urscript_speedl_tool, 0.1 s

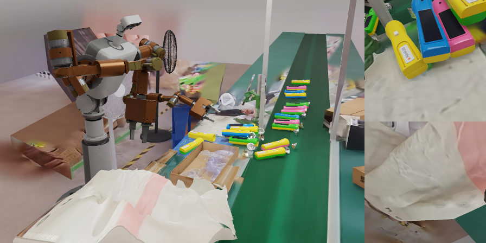R -170 541 1299, -8 96 -28, 60 -17 -78, 84. L 211 763 2192, 87 39 -32, -45 34 -82, 84. Camera 861, 0 34 94, 100 0 0

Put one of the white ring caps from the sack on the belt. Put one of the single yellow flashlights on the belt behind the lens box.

speedl(in_tool([0.053, -0.045, 0.045, 0.00, 0.00, 0.00]), a=5) # right
rq_move(0) # right
speedl(in_tool([0.012, 0.054, -0.042, -0.02, 0.02, -0.05]), a=5) # left
rq_move(1) # left
